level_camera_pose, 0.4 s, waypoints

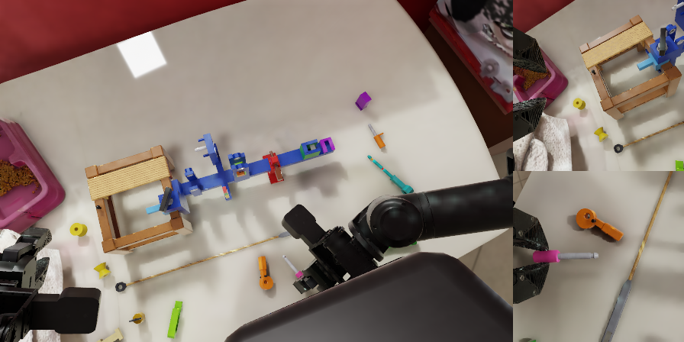R 109 885 -28, -20 97 -17, 72 26 64, 15. L -354 645 26, -18 91 38, -17 35 -92, 32. Camera 942, 0 97 24, 100 0 0
R527721243480597483572526564015 L411661256482591538483535408032

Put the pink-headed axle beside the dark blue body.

R532714250484598486578521559000 L412658255478590537502539408039
